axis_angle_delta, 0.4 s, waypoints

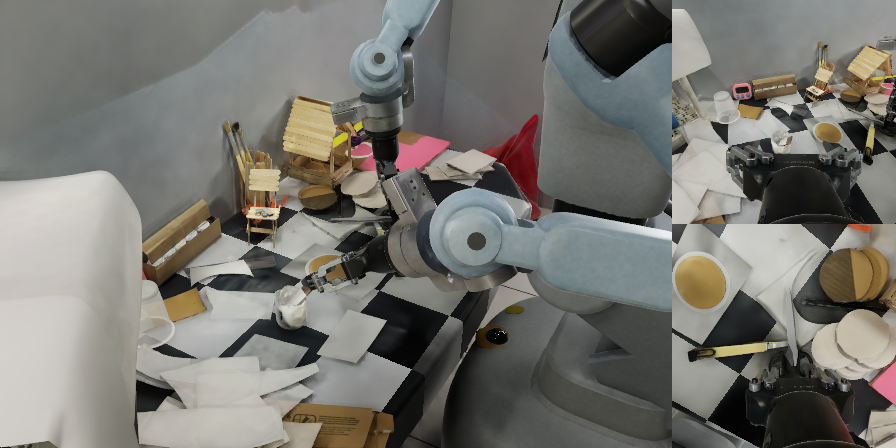R 368 -33 24, -11 -9 -99, 59 -81 1, 38. L 296 320 136, 77 -24 -59, -29 -96 2, 104. Camera -124 1007 713, 43 -73 -53, -86 -51 0

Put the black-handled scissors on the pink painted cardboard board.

right position: -0.2 0.1 -0.8; rotation: 0.76 0.64 0.11 0.3; gripper: 0.0
